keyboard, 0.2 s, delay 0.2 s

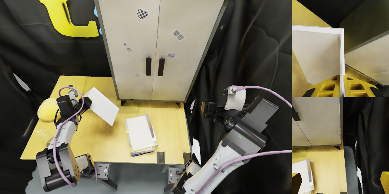R 291 504 313, 5 56 83, 100 0 -6, 94. L -318 760 502, 22 45 86, 73 -66 16, 2. Camera 1123, 1 82 57, 100 -2 0

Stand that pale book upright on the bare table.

L> a21 f5 w20 q3 j1 x2
